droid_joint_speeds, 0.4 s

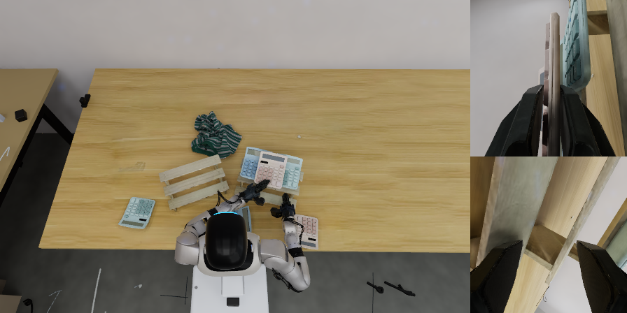R joints 28 -34 -1 -26 -73 5 28, 278 -250 70, 89 -9 -45, 46 27 85, 45. L joints -35 3 -58 20 60 3 8, 323 -160 153, 54 -84 7, 9 -3 -100, 12. Camera -166 -20 1192, 51 0 -86, 0 -100 0

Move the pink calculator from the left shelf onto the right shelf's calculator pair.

[0.00, 0.01, 0.01, 0.00, -0.01, 0.01, 0.00, 0.45, 0.01, -0.01, -0.02, 0.07, 0.01, -0.01, 0.06, 1.00]
